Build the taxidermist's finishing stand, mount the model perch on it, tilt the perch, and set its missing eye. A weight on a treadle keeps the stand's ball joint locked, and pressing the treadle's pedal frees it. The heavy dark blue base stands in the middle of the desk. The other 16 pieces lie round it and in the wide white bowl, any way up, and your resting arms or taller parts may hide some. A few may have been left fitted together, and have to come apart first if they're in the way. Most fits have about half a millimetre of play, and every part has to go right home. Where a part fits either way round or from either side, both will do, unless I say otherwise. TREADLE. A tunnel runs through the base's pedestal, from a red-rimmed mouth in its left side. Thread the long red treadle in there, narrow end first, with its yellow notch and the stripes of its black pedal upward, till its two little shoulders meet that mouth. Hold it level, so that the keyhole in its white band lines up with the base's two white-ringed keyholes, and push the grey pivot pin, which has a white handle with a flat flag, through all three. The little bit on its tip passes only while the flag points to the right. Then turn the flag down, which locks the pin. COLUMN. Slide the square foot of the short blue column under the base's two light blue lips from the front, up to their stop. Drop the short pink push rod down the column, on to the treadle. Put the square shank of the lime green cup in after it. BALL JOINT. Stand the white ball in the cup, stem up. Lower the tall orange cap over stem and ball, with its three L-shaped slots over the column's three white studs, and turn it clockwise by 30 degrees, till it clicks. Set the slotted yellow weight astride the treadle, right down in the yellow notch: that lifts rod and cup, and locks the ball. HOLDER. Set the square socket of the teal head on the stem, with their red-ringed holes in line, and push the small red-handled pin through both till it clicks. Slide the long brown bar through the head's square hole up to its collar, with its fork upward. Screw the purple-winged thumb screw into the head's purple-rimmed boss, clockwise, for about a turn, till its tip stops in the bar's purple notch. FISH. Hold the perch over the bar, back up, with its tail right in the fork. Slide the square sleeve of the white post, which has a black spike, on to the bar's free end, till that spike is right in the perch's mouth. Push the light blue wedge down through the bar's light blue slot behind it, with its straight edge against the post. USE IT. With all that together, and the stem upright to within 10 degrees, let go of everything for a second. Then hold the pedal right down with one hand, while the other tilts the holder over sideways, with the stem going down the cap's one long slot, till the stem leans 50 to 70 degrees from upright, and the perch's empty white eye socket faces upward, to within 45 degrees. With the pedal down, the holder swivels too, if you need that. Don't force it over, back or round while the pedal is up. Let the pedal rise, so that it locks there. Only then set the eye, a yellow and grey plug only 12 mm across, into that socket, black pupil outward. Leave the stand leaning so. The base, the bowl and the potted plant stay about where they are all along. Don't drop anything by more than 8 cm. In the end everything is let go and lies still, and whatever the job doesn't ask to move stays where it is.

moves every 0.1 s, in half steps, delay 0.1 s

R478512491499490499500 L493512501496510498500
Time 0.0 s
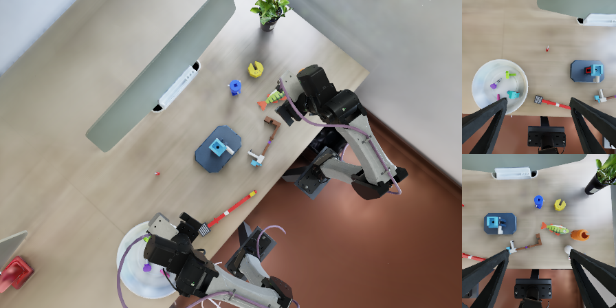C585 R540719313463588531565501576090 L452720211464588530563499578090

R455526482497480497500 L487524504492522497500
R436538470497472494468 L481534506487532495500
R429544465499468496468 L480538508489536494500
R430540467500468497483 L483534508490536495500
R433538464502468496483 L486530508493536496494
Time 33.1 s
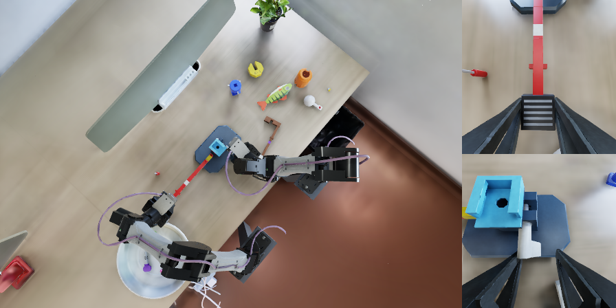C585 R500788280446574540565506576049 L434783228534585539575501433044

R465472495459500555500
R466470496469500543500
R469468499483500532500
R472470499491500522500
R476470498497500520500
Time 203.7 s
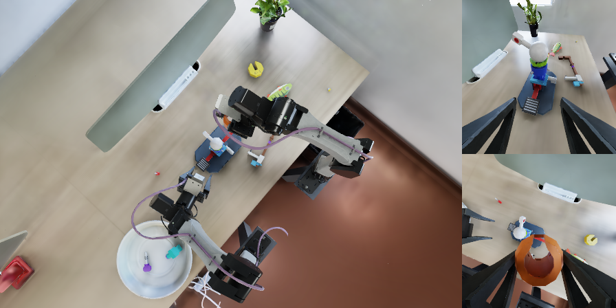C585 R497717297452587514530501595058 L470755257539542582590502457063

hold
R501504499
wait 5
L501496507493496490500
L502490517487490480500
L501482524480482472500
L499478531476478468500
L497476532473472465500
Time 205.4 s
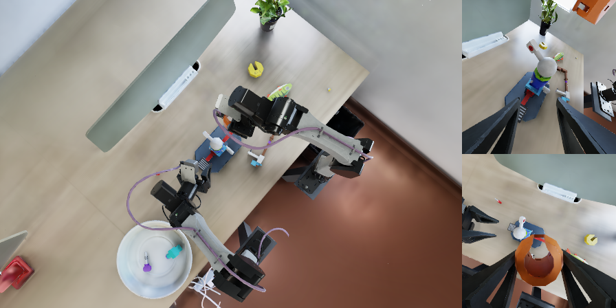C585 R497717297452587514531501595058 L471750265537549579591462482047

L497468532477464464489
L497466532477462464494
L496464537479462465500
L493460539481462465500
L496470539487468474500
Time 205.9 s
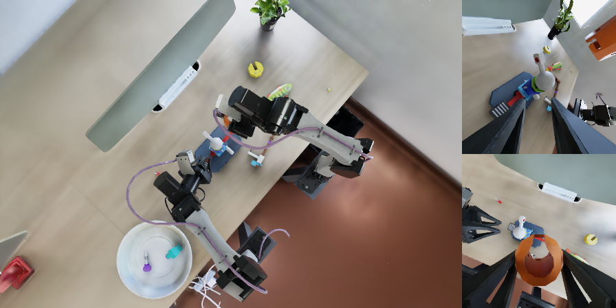C585 R497717297452587514531501595058 L473746270534552578581441504036

L495482535492474483500
L493490531495480491500
L490490531499484496500
L490492531500488500500
L490492531501490501500
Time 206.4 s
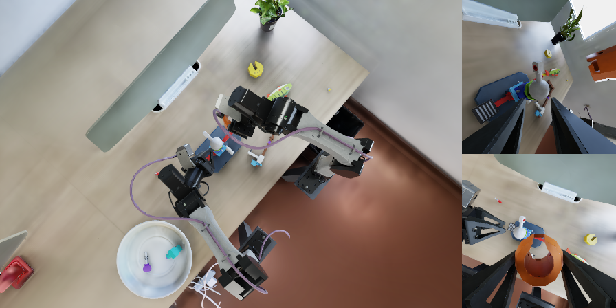C585 R497717297452587514531501595058 L475745274532554578571432518036

L490494531501490501500
L488494528501492501500
L485496525503492503500
L484496521504494504500
L485498519503496506500
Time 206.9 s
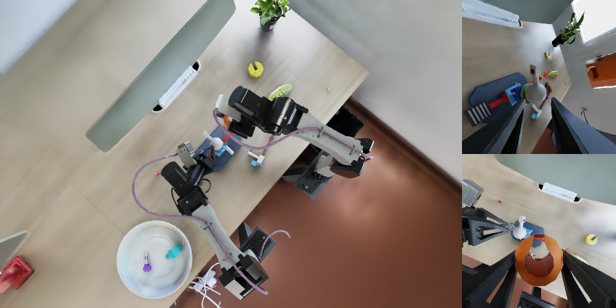C585 R497717297452587514531501595058 L476744276530554579568430521036

L487500518503498506500
L485500516503498506500
L487500515503498506500
L490500510
L494498505
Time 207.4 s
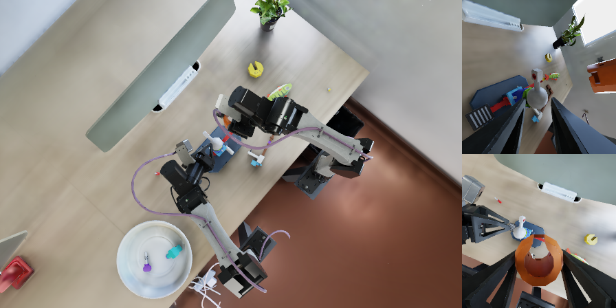C585 R497717297453587514531501595058 L475744278528554579569431522036

hold
hold
hold
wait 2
L507512513
L511518523
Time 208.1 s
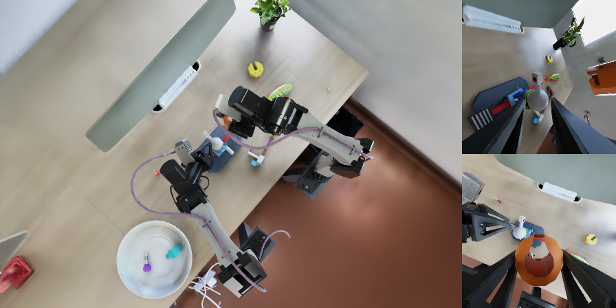C585 R497717297453587514531501595058 L474744279528553580570432521036

L512524527
L508522526
L504516521
L502514517
L502514514
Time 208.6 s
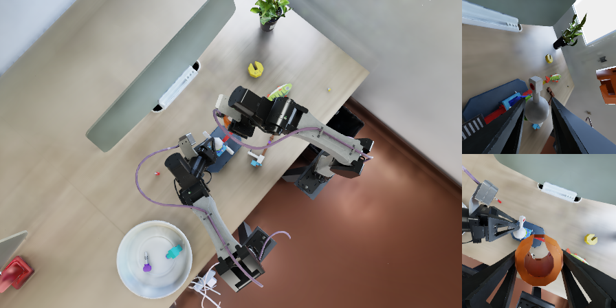C585 R497717297453587514531501595058 L476747284528554580570432521036

L502514514
L504514513
L502514511
L501510507
L500508503
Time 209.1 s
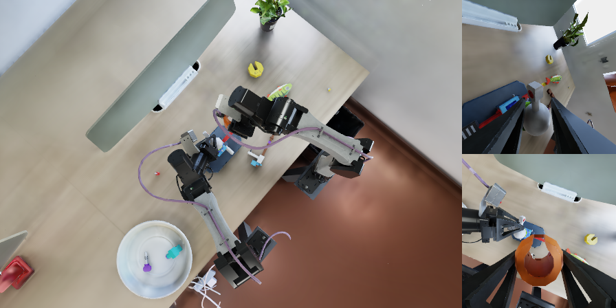C585 R497717297453587514531501595058 L477749287528553580570432521036

L500506500
L500504500
L500504497
L500506497
L500506497
L500506497
L503506497
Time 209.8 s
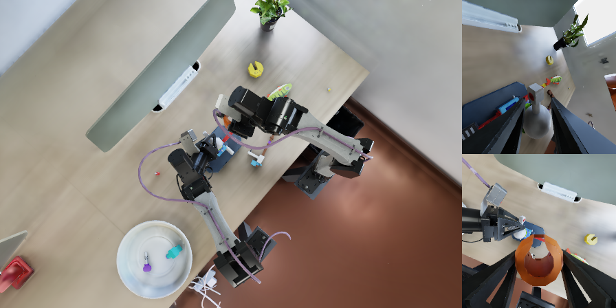C585 R497717297453587514531501595058 L477749287528553580570432521036

L502506496
L502506496
L502506496
L503506497
L501504499
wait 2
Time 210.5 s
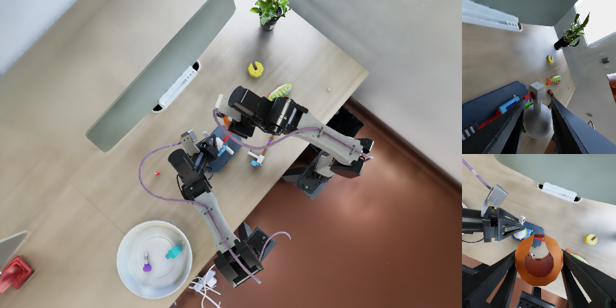C585 R497717297453587514531501595058 L477750287528554580570432522036

hold
L500500500500500500464
L500500500500500500464
L500500500500500500486
L500498500500500500489
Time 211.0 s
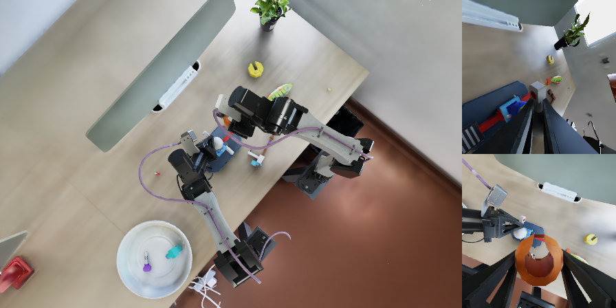C585 R497717297453587514531501595058 L477750287528554580570432522012

L500498500500500500489
L500500500500500500489
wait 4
L500494500
L500488500
L500480500503500503490
L501472499505500506490
L503468497514498517490
L504462496522496529490
L503460494530496538490
L501458499535496544490
L501460501537496545490
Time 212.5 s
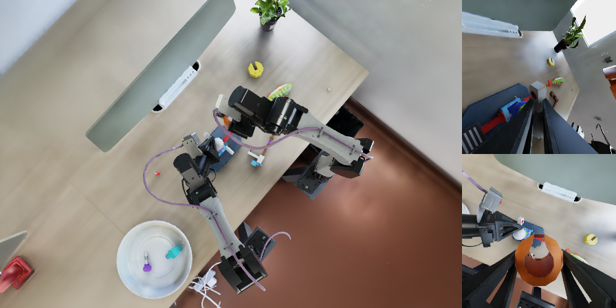C585 R497717297453587514531501595058 L478748285520549585577439517012

L500462500537496548490
L500464500537496548490
L499466499537494548490
L497468500538494549490
L497468500536492551490
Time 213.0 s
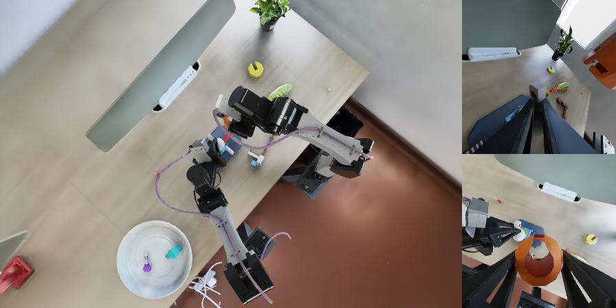C585 R497717297453587514531501595058 L480745284509535593590457507012

L497470500536492551490
L497472497535490549490
L497472494535490549490
L497474494537490548490
L497476494537490548490
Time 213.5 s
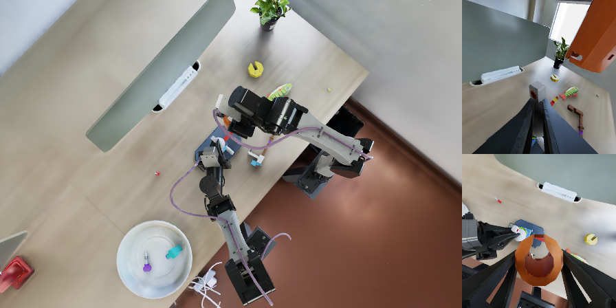C585 R497717297453587514531501595058 L482744283501518598598479503012

L496476496537490548490
L493478496527490535490
L492478497518492525490
L490480498511492515490
L492478500510496510490
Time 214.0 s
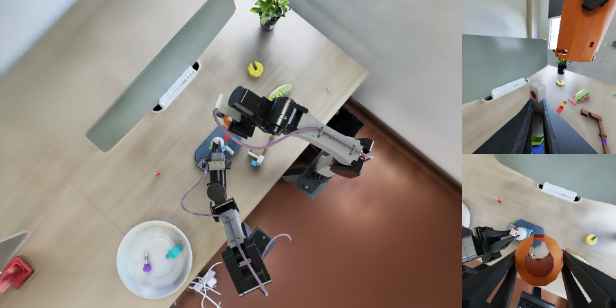C585 R497717297453587514531501595058 L483743283496504600600497505012

L494480500510496507490
L497482500508498506490
L496484498507498504490
L499488499
L499494499
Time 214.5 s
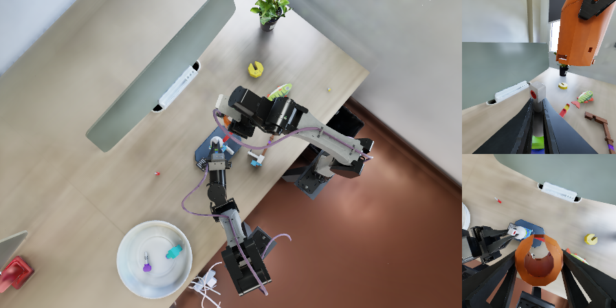C585 R497717297453587514531501595058 L482741283494501600600500506012

hold
hold
hold
hold
L499504499499484501490
L497508500497470500490
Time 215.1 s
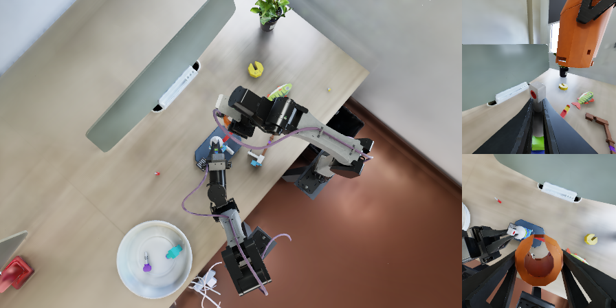C585 R497717297453587514531501595058 L482741283493500600600501507012

L497510497497458500490
L490504495499450501490
L479500492500458503490
L478504491501470501490
L480506491500482500490
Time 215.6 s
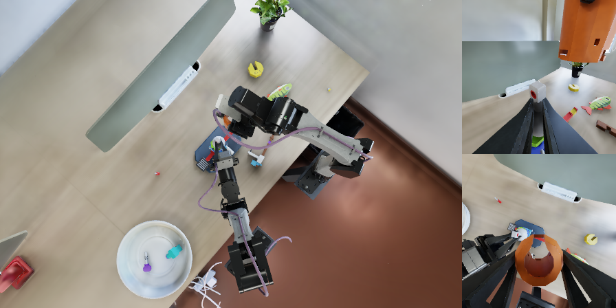C585 R497717297453587514531501595058 L483743283473502596596502527012

L487508495500490500490
L494510500500502500490
L497514500500512500490
L500512500499520501490
L501508501499526501490
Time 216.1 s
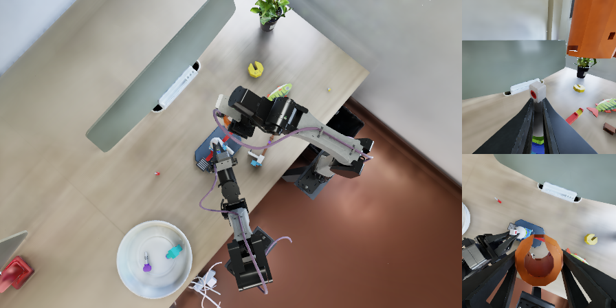C585 R497717297453587514531501595058 L481744282471501596596502529012

L506508503499528501490
L506508503499530501490
L506508503497530500490
L507508504497528500490
L505508506497524500490
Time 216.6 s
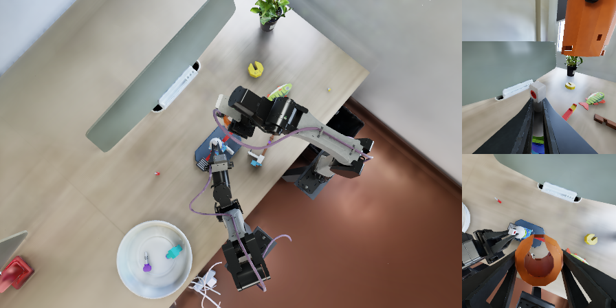C585 R497717297453587514531501595058 L481744282485500599599503515012

L504508507497520500490
L503508506494514500490
L503508506494510500490
L501508507496506498490
L498508507494506497490
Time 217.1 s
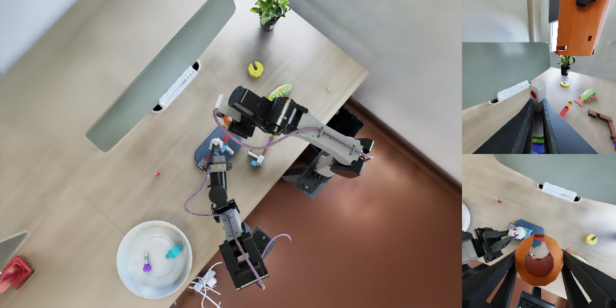C585 R497717297453587514531501595058 L482744282493499600600503507012

L498508507494504497490
L498508507494504497490
L498508504
L499508501
L499506501
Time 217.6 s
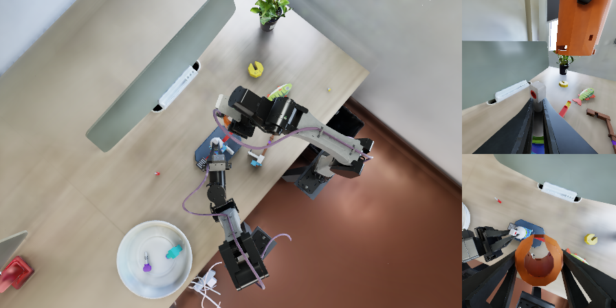C585 R497717297453587514531501595058 L482744282495501600600503505012

L499506501
L499506501
L500506500
L500506500
L500506500
L500506500
L499506499
L499506499
L500506500
L500506500
L499506499
L499506499
L500506500
L500506500
L500506500
L501506499
L501506499499500499526
L501506499500500500526
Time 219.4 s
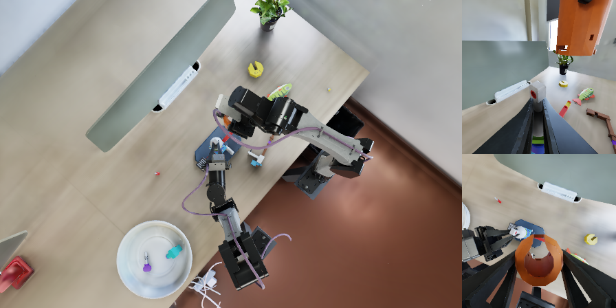C585 R497717297453587514531501595058 L482744283495501600600503505014

L501504499500500500520
L503490497
L503490497
L503490497
L503490497
L500490497
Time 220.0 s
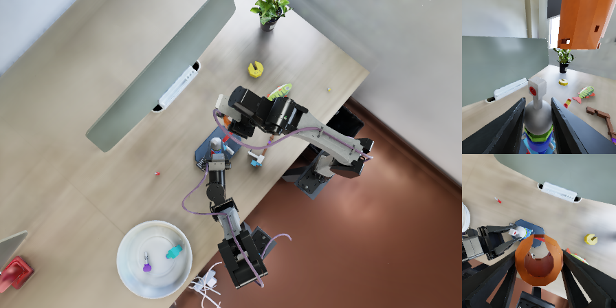C585 R497717297453587514531501595058 L482746283495503600600502505036

L500490497
L501490499
L501490499
L500490500
L500492500
L500492500
L500492500
L500492500
L500492500
L500492500
L500492500
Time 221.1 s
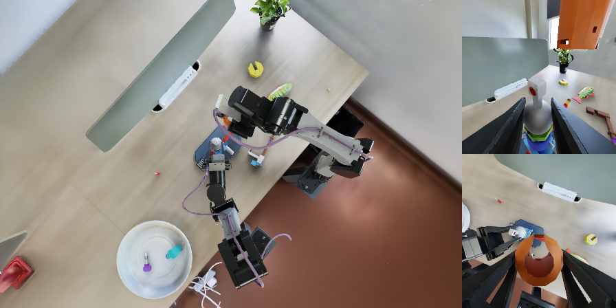C585 R497717297453587514531501595058 L482746282495502600600502505036

L500494500
hold
hold
hold
L500494500500500500526
L499490499500500500526
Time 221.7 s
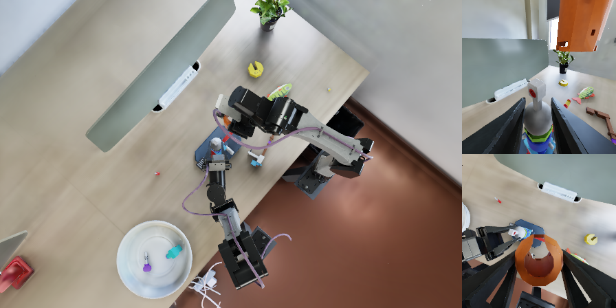C585 R497717297453587514531501595058 L482746282495502600600502505042

L500488492500500500513
L499492487
R489502485500496500490 L499502473
R477504472500494500490 L498510463494500497500
R466506463500492500490 L500518448492500497500
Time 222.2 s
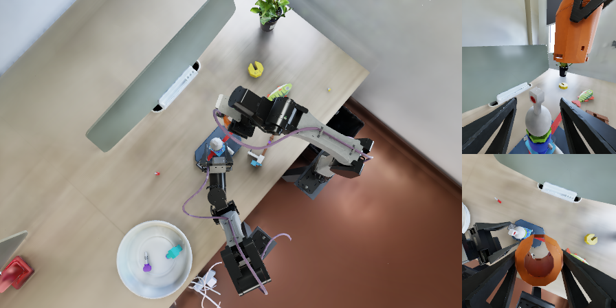C585 R497717297453587514530501595058 L482742279494499600600504506062

R456506456500490500490 L503522439493502498500
R453502459501490501490 L499536446487512498500
R453494462503492506490 L493550457482522498500
R457488466504494507490 L491554467480528499500
R460488469503494509490 L502556473477532499500
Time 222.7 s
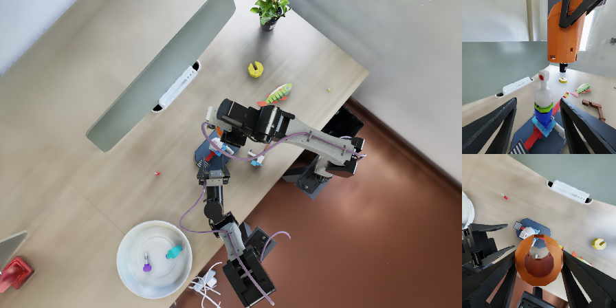C585 R490721288454588510523501597058 L478745268497503600600504503062

R463486475503496509490 L511554479479532498500
R471488483503498506490 L515546489483526497500
R474488486503498506490 L510538493487522498500
R476486486503498506490 L504532496487518498500
R478488485503498506490 L497530494489516500500
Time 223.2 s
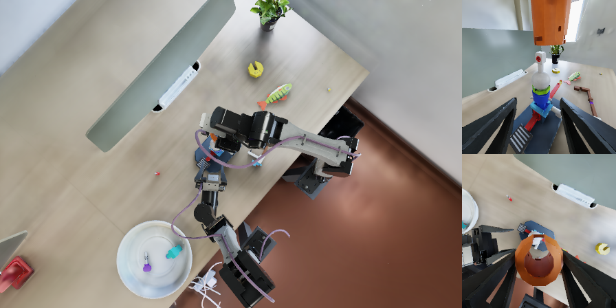C585 R486721285453588509521501598058 L479751264509511599600503491062

R476488484503496506490 L495526494490516498500
R476490484503496506490 L496526493490516498500
R476490484503496506490 L497528494489516497500
R479488487503498506490 L499524496490514498500
R480486491501498507490 L501520499492510497500
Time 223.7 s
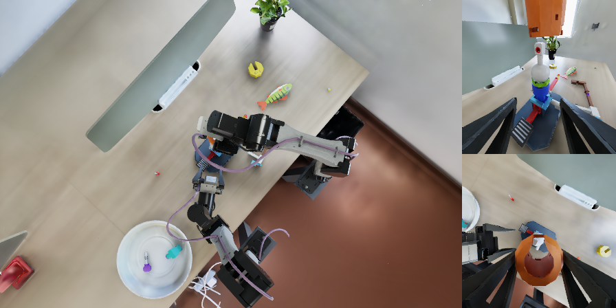C585 R485721283454588508519501598058 L478753263515515598599504485062

R483486494501500507490 L503518500493508496500
R486486494501500507490 L501514501496506496500
R486486494 L500512503496504496500
R486486494 L498512504496504496500
R487488495 L497508503
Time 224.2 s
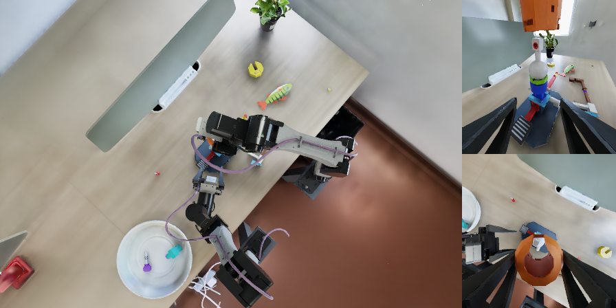C585 R484721283453588508519501598058 L478755262517516597598503483062

R492492497 L497504503
R496498498
hold
hold
hold
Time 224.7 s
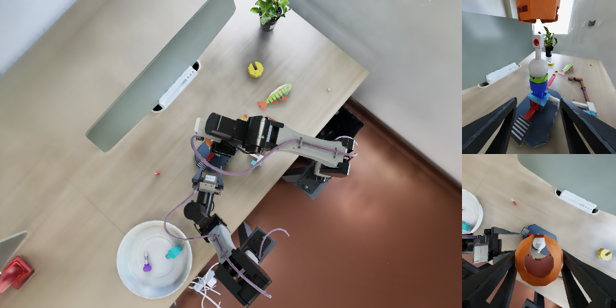C585 R482719282451587508519501598058 L478756263518517597598501481062

hold
R500522500
R500542500
R501542499
R506532497
R501514499503500509490
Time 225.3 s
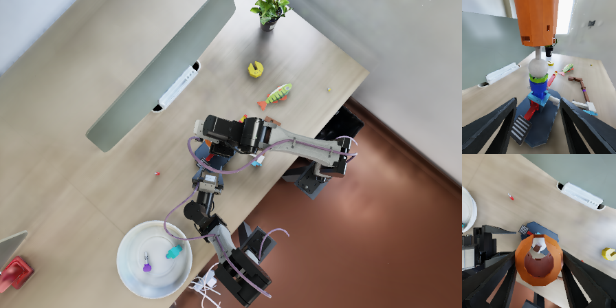C585 R482728282454589508519501598058 L478756263518517597598501481062

R504516499503500509490
R507506499503500506490
R506500497503500506490
R506498497501498507490
R511506498
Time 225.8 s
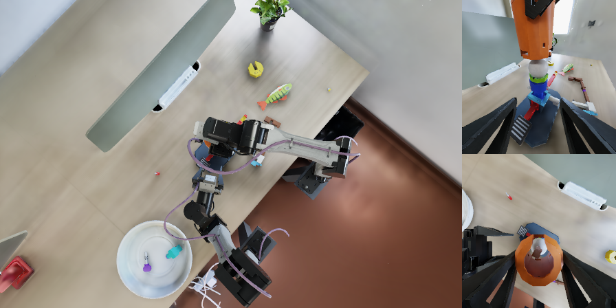C585 R481732282453588509519500598058 L478756263518517597598501481062

R513506496
R511504498
R510500499
R511498498
R511494498
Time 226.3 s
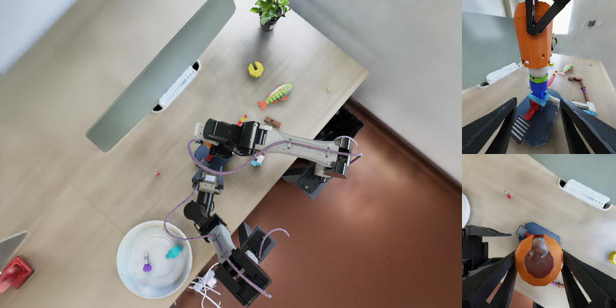C585 R481736282453588509518500598058 L478756263518517597598501481062

R511490498
R513486496
R513486496
R513488496
R511488498
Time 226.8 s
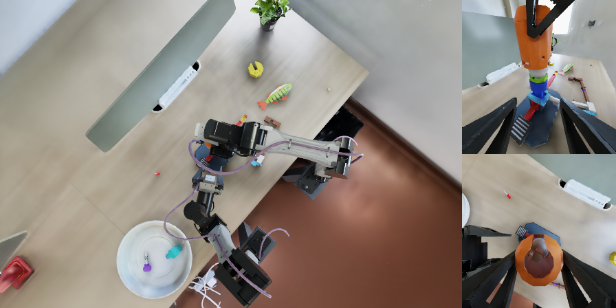C585 R481736282452587509518500598058 L478756263518517597598501481062

R507494499
R504500502
R503506500
R501506501
hold
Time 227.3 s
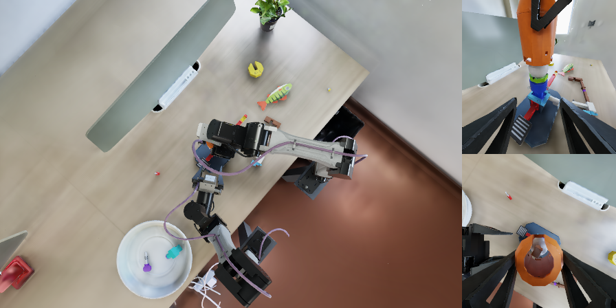C585 R482735282451587509518500598058 L478756263518517597598501481062

hold
hold
R499514499
R499526499
R499528499
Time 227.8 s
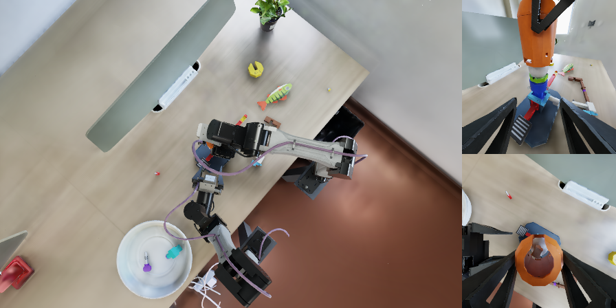C585 R482737282452587509518500598058 L478756263518517597598501481062

R497520500
R496512501
R496512501
R497510500503500503490
R497506500
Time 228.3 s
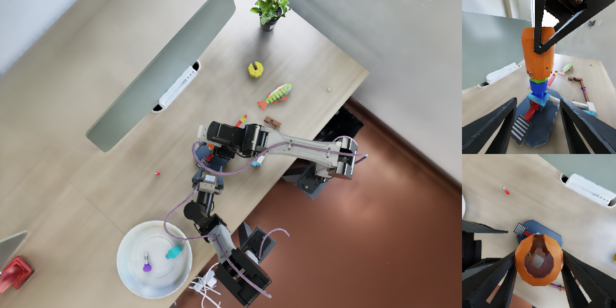C585 R483742282453588508518500598058 L478756263518517597598501481062

R499502501
R498500504
R500502503
R500504503
hold
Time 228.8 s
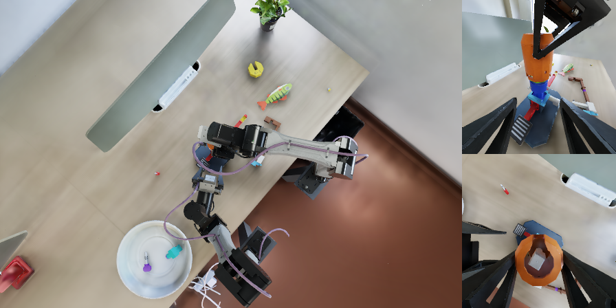C585 R482744282452587508518500598058 L478756263518517597598501481062

R500496503
R500494503
R500494503
R500494503
R501496501
hold
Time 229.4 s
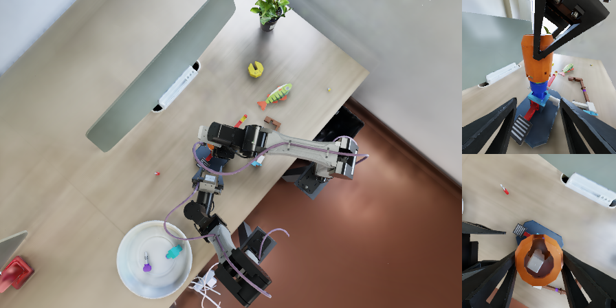C585 R482744282451587509518500598058 L478756263518517597598501481062

hold
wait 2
R500506503
R501510504
R501514504
R501516504
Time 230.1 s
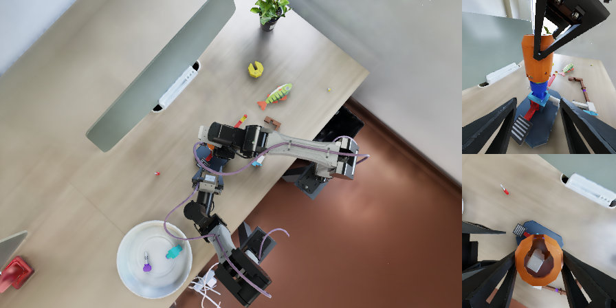C585 R482745282451587509518500598058 L478756263518517597598501481062

R498514504
R499514501
R499514501
R499514501
R498512504
